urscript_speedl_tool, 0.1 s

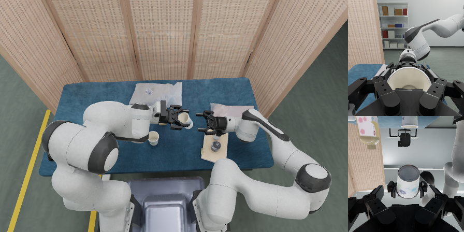R 144 1003 567, -99 -17 -3, 2 2 -100, 85. L 82 949 559, 98 21 4, 4 2 -100, 68. Camera 1225, 1 86 52, 100 -1 0

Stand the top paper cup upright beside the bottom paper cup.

speedl(in_tool([-0.074, -0.016, -0.126, -0.03, 0.46, 0.03]), a=5) # right
rq_move(0) # right
speedl(in_tool([-0.140, 0.006, -0.002, 0.00, -0.45, -0.03]), a=5) # left
rq_move(49) # left
